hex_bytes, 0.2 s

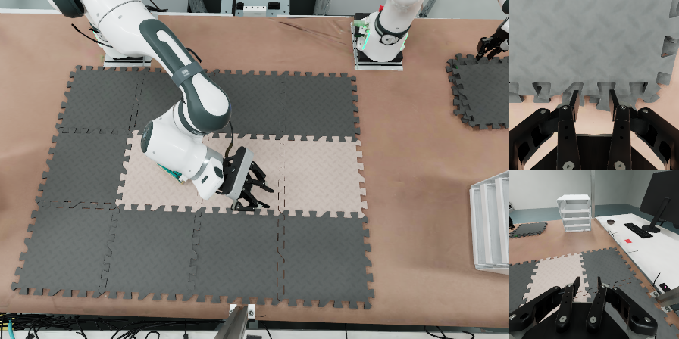R 26 809 195, 75 61 -24, -31 0 -95, 42. L 880 985 797, 1 100 -3, -100 1 -4, 42. Camera 1041, -1 95 32, 100 1 0

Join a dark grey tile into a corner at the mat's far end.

80080080080080080084C7FB7FF833800800800869
